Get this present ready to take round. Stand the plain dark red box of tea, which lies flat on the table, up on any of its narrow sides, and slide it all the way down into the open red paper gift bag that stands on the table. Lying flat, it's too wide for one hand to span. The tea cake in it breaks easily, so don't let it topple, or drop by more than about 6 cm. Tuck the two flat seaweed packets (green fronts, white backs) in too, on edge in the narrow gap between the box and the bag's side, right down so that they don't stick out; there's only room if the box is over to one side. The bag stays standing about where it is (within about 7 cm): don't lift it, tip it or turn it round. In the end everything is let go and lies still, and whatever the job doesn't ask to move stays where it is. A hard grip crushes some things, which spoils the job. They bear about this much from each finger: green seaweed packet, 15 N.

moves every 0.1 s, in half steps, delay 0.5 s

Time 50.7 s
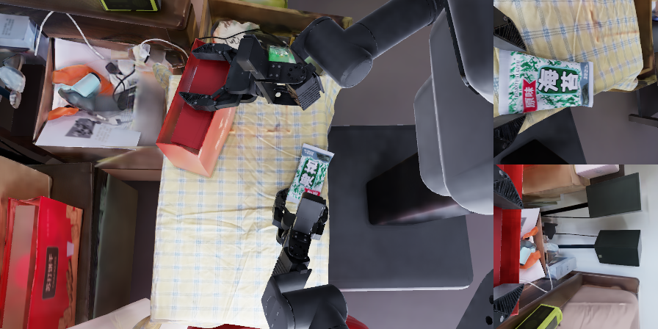C577 R466692346409533524525500597089e595657376 L534741288521572566595501468077e554641188

L502504496
L502504498
L502504498
L502504496
L502504496
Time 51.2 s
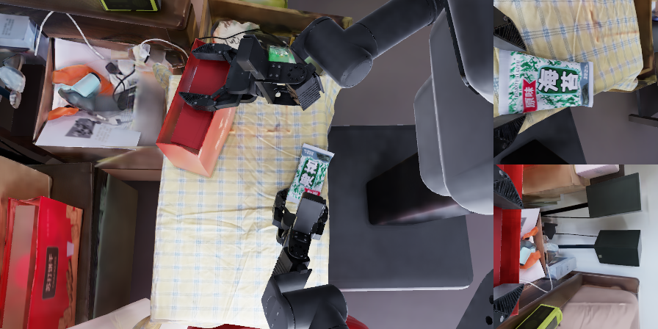C577 R466692346409533524525500597089e595656376 L534741288521572566595501468077e554641188

R508478502 L486470505496508500500
R514456505 L471436512492518502500
R521454521500494502500 L449422523494524508500
R524466535500492502500 L443432525494524508500
R528476543502492502500 L445440525492524508500
R515482525 L463460518496514506500
R518488531500494502500 L465460518496514506500
R524484539498492502500 L463454516492520506500
R531484550502490500500 L447440529495524510500
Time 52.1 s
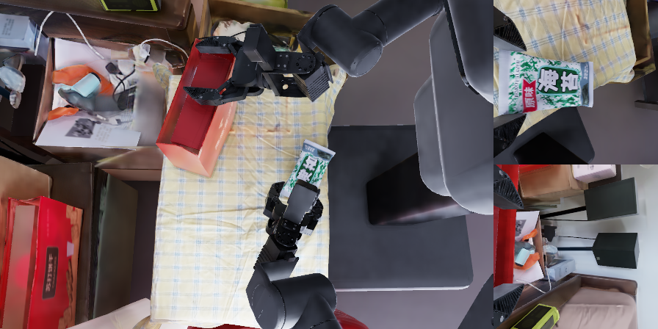C577 R469686347408534521522500598089e598653381 L529731290529576559590499456077e549639188

R520490529502494500500 L467462516496514506500
R520490531502494502500 L467464516496514508500
R524486539500490502500 L463454516492520508500
R531486550502490502500 L449442525493524512500e452494539
R533486548502490502500e532434532 L449444523493522514500e454490538
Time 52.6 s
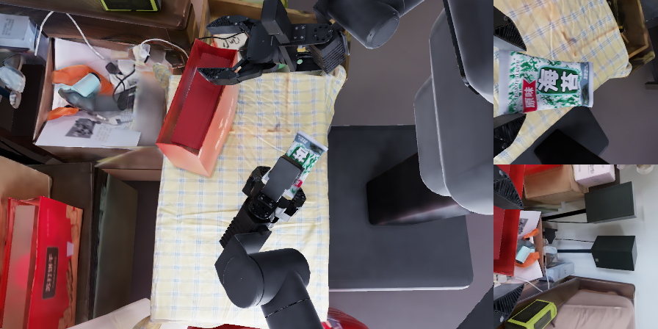C577 R475684355407534514515500599089e605644392 L520720294534581548581500441077e538638193

R533488548502488500500e532432528 L449442525495522514500
R533488548502490500500 L451444521493522514500
R518490529 L451446521493522516500
R507498512 L453444522493522518500
R498494502 L455448520495520516500
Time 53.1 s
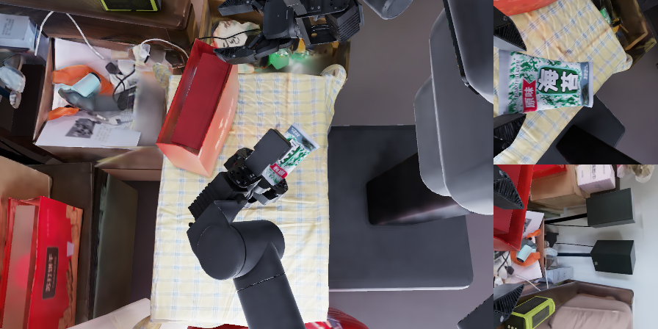C577 R482682364406533506506500600089e610631402 L511709298536586537569502428077e528636200

R496492502 L457448520495520516500
R496492500 L453446518493520518500
R496492500 L457448520493520516500
R498494500 L455448520493520516500
R498494500 L453446520493522518500
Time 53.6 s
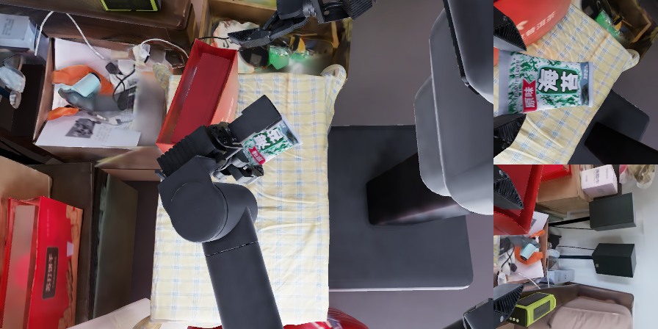C577 R487681371406534501501500600089e615621406 L499695304530592525554505416077e516631209

L455446520493522516500e460436534
L457448518493520516500e462428534
L451444517491520520500
L455448518493520518500
L455450518493522520500
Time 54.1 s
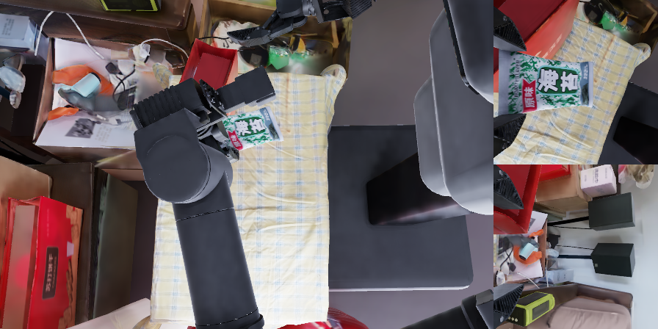C577 R487680372406534501501499600089e615620406 L489682309520597515537506407077e507622219

L453448518493522524500e480426533
L467460516495516518500e483430521
L464464510495516522500
L465466512495518528500
L478474509497512520500
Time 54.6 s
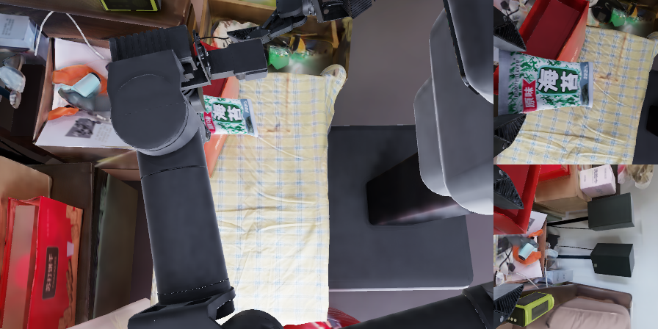C577 R487680371406533501501499600089e615620406 L479671314508599507520505402077e499610227

L486480509499512522500e498462500
L481482511500516530500e498460494
L486484503499512522500
L490490503501510522500
L484490505502512532500
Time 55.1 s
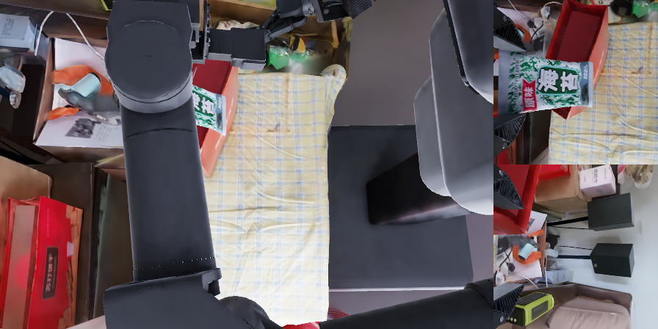C577 R487680371406533501501499600089e615620406 L469660318487599502502503400077e496596232

L490492507502514536500
L492494506502512536500
L494496504504514536500
L494496504504514536500
L498506502504516530500
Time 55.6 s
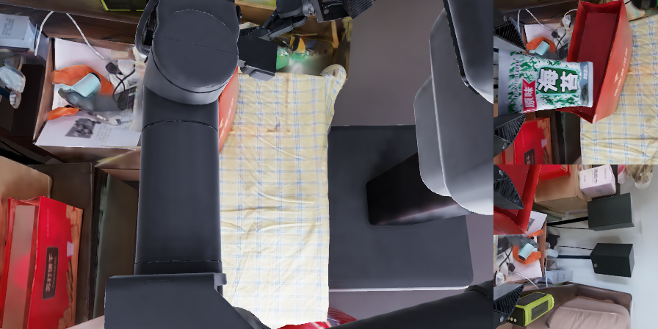C577 R487680371406533501501499600089e615620406 L464657320465593506491503400077e496591231

L502516504503520524500
L502516498501514514500
L504510496498506504500
hold
hold
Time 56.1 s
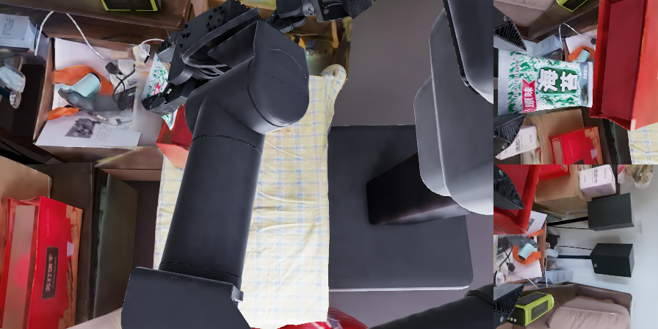C577 R487680371406533501501499600089e615620406 L461654322437576515478501402077e496592228

hold
hold
hold
hold
hold
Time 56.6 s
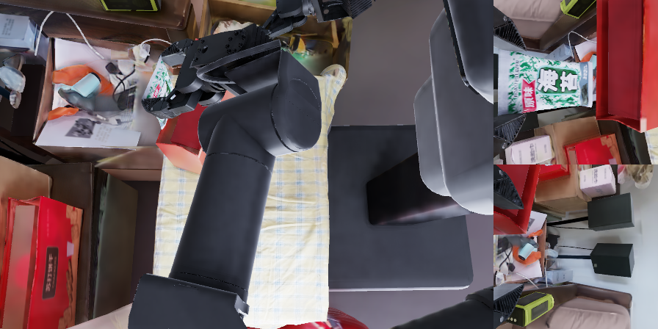C577 R487680371406533501501499600089e615620406 L461656323432570521470500404077e497593225

L502508496
L504518492
L506528494
L506534498
L502536500
L500538500
L500548500e504542502
L500556500e506548504
L502570500
L500574500
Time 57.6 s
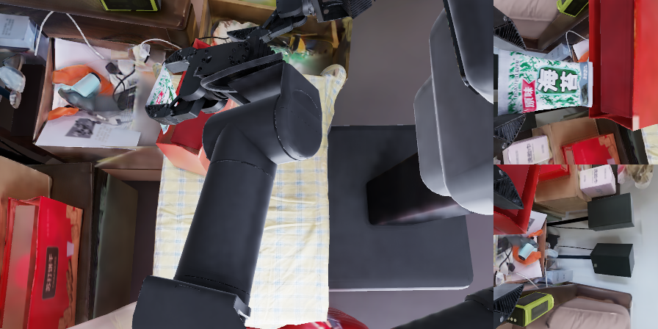C577 R487680371406533501501499600089e615620406 L461661321431569521470499405077e497596224

L502574498
L502564498
L502552500e512544503
L502542500e512540501
L504536500
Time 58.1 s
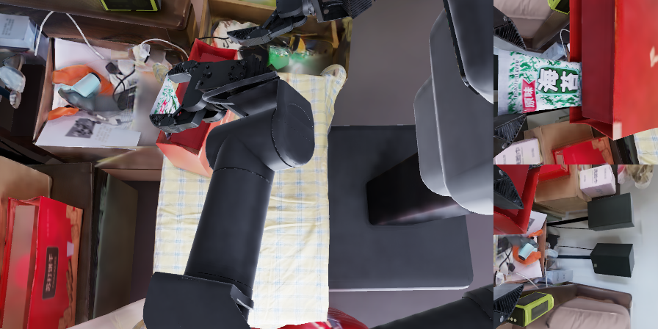C577 R487680371406533501501499600089e615620406 L460674322431569522470500405077e498604225

L500528500
L502524500
L500518500
L500516500
L500516500e510522499
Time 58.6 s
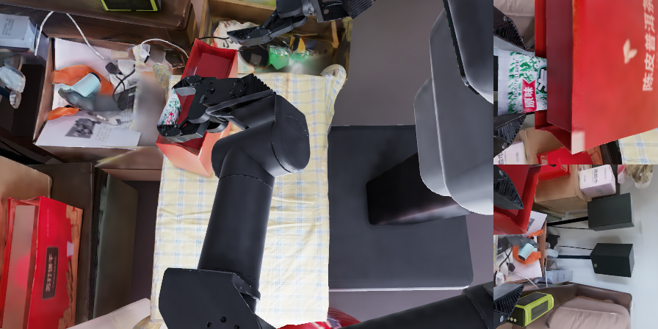C577 R487680371406533501501499600089e615620406 L460687322431569521470499405077e500613227

L500518500e510524497
L500518498
L500510500
hold
hold
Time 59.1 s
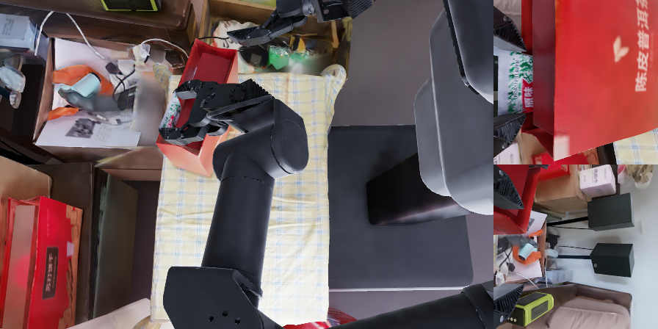C577 R487680371406533501501499600089e615620406 L460691322431569522469499405077e501616227

hold
L500500500500498500514
L500500500500498500510
L500500500500500500507
hold
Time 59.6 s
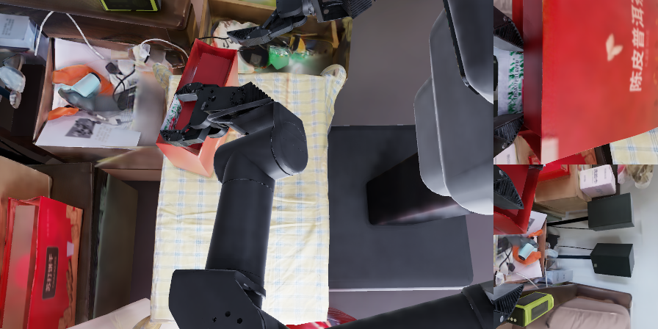C577 R487680371406533501501499600089e615620406 L460694322432570521470499405077e503619227

hold
hold
hold
L508470492
L517440483
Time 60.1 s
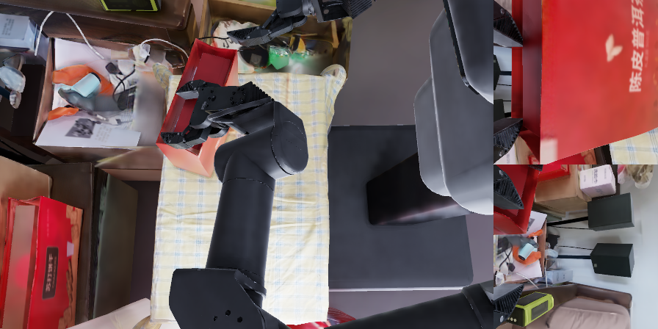C577 R487680371406533501501499600089e615620406 L460694322431570521470499405087e503619227

L510442461502494502505
L501462442502488502505
L501478440500488500500
L501480440500490500500
L499482434500488500500e521502445
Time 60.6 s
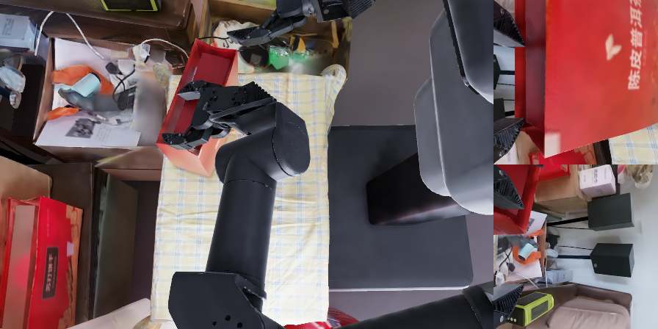C577 R487680371406533501501499600089e615620406 L462691320432570521470499404087e503618225

L497486436500488500500e523504449
L502494464502492500500
L500494470502494500500
L502494468500494500500
L500494466
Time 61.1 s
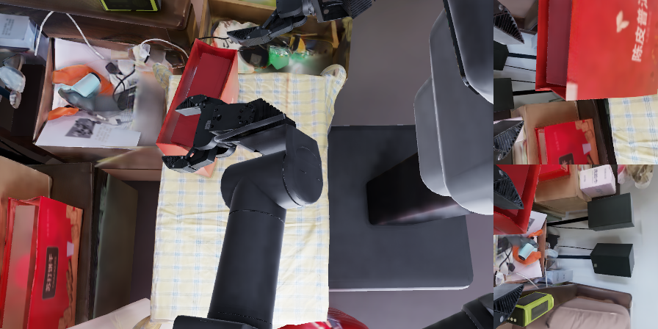C577 R487680371406533501501499600089e615620406 L462683306430570514479499402091e504614214

L501494476500496500500
L499494480
L499496484500496500500
L499496484
L501496484
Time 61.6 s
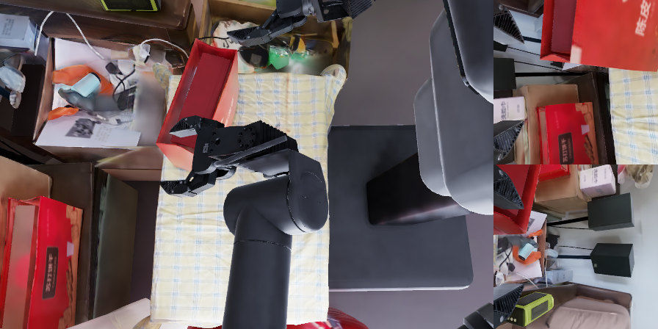C577 R487680371406533501501499600089e615620406 L462681296429569510486499401091e508614206

L499496484500496500500
L499496486
L500498494
hold
hold
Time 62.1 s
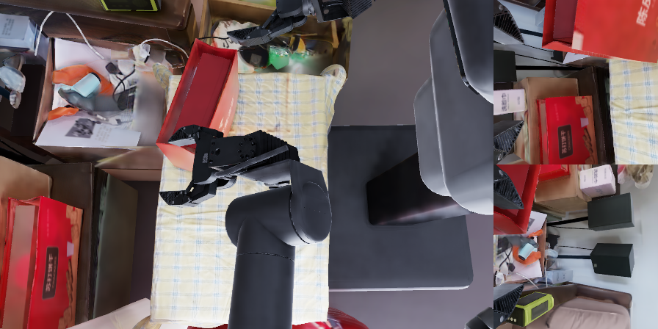C577 R487680371406533501501499600089e615620406 L462680290428570507489500401091e510613202

hold
hold
hold
hold
hold
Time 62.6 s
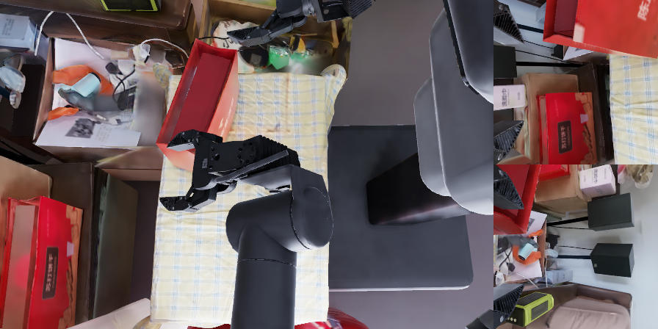C577 R487680371406533501501499600089e615620406 L462679288428570506491499400091e511613201

hold
hold
hold
hold
hold
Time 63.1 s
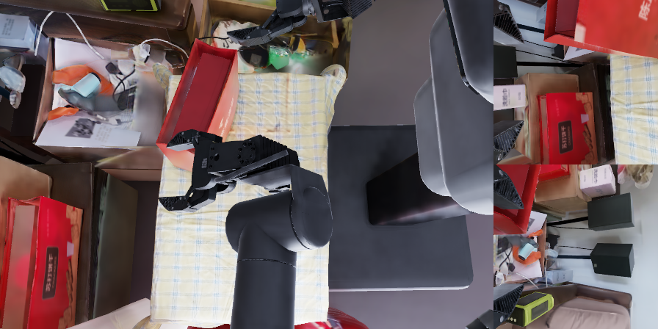C577 R487680371406533501501499600089e615620406 L462679288428569506491499400091e511613201

hold
hold
hold
hold
hold
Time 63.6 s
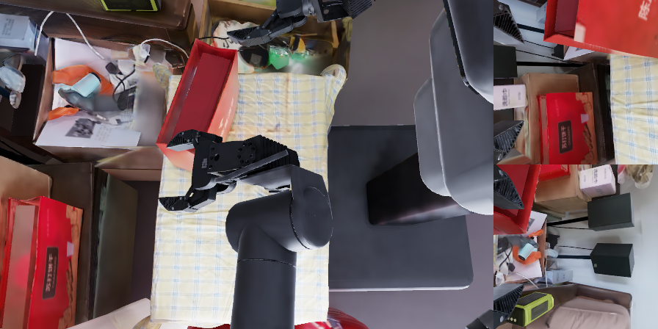C577 R487680371406533501501499600089e615620406 L462679288428569506491499400091e511613201

done
